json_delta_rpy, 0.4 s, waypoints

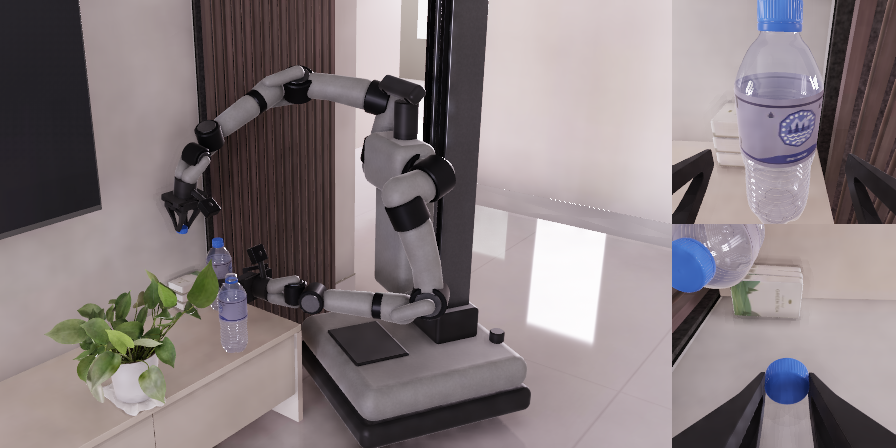R 551 -213 238, 10 -17 -98, 87 50 0, 28. L 440 -152 100, 49 -87 -1, -87 -49 0, 89. Base. Camera 886 1635 913, -36 -87 -34, -93 38 0

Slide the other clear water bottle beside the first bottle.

{"right": {"position": {"x": 0.0, "y": 0.1, "z": 0.1}, "grip": 0.21}, "left": {"position": {"x": 28.0, "y": -44.2, "z": 2.5}, "rotation": {"roll": -0.2, "pitch": -0.1, "yaw": 0.2}, "grip": 1.00}}
